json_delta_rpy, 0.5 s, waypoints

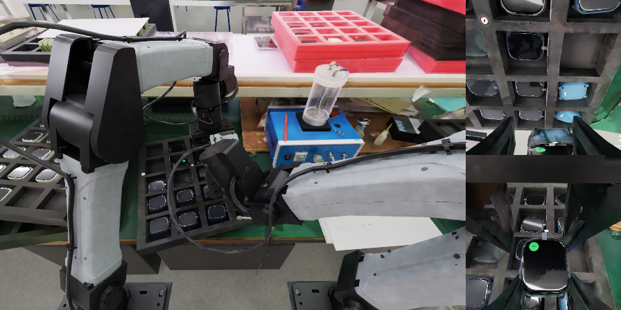R 269 23 119, 79 28 -54, 33 -95 -1, 37. L 309 43 123, -22 -5 -97, 30 -95 -2, 50. Camera -62 2 516, 69 -2 -72, -1 -100 1

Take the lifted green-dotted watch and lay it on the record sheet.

{"right": {"position": {"x": -13.2, "y": -66.4, "z": 6.4}, "rotation": {"roll": -1.2, "pitch": 1.7, "yaw": 0.4}, "grip": 0.31}, "left": {"position": {"x": 10.5, "y": 32.5, "z": 17.8}, "rotation": {"roll": 4.7, "pitch": -14.6, "yaw": -1.5}}}
